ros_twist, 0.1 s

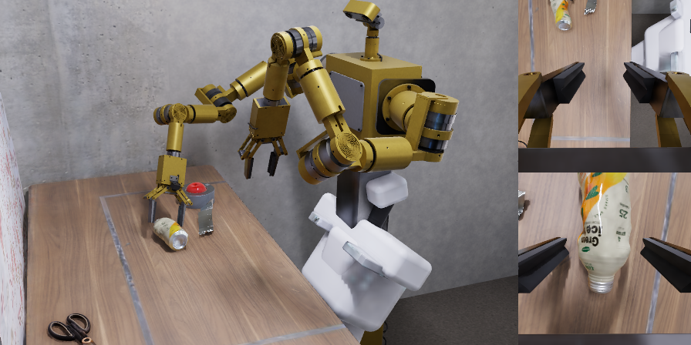R 624 -55 38, 24 43 -87, 92 19 35, 90. L 430 287 315, 1 -37 -93, -100 0 -1, 53. Camera 933 1681 856, -32 -88 -34, -94 34 0

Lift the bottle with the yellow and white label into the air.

right_twist: {linear: {x: 0.003, y: -0.005, z: -0.006}, angular: {x: 0.00, y: 0.00, z: 0.00}}
right_gripper: {position: 0.091}
left_twist: {linear: {x: 0.000, y: 0.000, z: 0.000}, angular: {x: 0.00, y: 0.00, z: 0.00}}
left_gripper: {position: 0.054}
